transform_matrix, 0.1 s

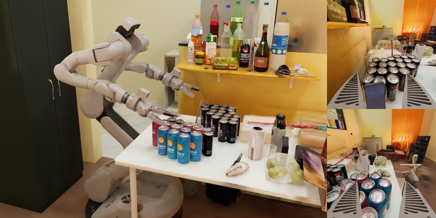R 346 -254 222, 94 2 -35, 2 -100 0, 119. L 348 268 218, 93 2 -36, 1 -100 -2, 119. Base. Camera 859 -1687 837, -33 88 -34, 94 35 0
right matrix: 0.349 0.017 0.937 0.346 0.003 -1.000 0.017 -0.254 0.937 -0.003 -0.349 0.222; gripper: 0.119
left matrix: 0.360 0.010 0.933 0.348 -0.019 -1.000 0.018 0.268 0.933 -0.024 -0.360 0.218; gripper: 0.119
base: 0.000 0.000 0.000

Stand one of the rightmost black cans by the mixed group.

right matrix: 0.376 0.025 0.926 0.350 0.016 -1.000 0.020 -0.255 0.927 0.007 -0.376 0.217; gripper: 0.079
left matrix: 0.361 0.010 0.933 0.347 -0.019 -1.000 0.018 0.268 0.932 -0.024 -0.361 0.218
